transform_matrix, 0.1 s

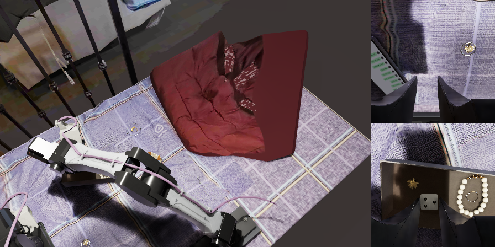R 475 39 70, 51 -17 -84, -39 -92 -5, 25. L 251 226 114, 26 0 -97, 0 -100 0, 27. Camera -37 -30 958, 41 -31 -86, -60 -80 0
right matrix: 0.764 -0.394 0.511 0.475 -0.356 -0.918 -0.175 0.039 0.538 -0.048 -0.842 0.070; gripper: 0.025
left matrix: 0.967 0.002 0.256 0.251 0.001 -1.000 0.003 0.226 0.256 -0.002 -0.967 0.114; gripper: 0.027

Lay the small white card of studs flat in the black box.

right matrix: 0.691 -0.453 0.563 0.491 -0.408 -0.888 -0.214 0.031 0.596 -0.082 -0.799 0.080; gripper: 0.014
